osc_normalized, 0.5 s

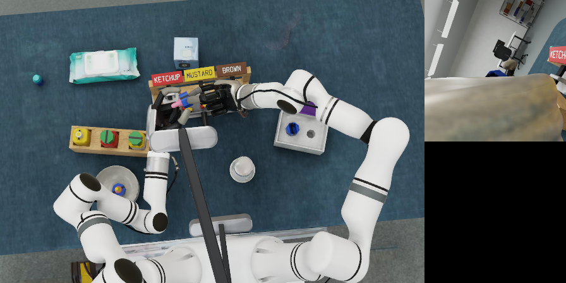R 417 44 293, 16 98 11, 44 3 -90, 36, tips -18 94 121, -34 129 145, -32 81 87, -42 81 67, -56 83 54. L 411 63 290, 35 -69 63, 94 28 -20, 54, tips -2 88 128, 12 138 147, 18 80 84, 35 78 77, 50 82 63. Camera 63 27 1569, 18 -2 -98, -11 -99 0

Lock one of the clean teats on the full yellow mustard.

[0.000, 0.000, 0.000, 0.000, 0.000, 0.000, 1.00, 0.000, 0.000, 0.000, 0.000, 0.000, 0.000, 0.000, 0.000, 0.000, 0.000, 0.000, 0.000, 0.000, 0.000, 0.000, 0.015, -0.036, 0.001, 0.005, -0.004, 0.003, 0.68, -0.005, 0.029, -0.036, 0.005, -0.059, -0.005, 0.000, 0.000, 0.000, 0.000, 0.000, 0.000, 0.000, 0.000, 0.000]
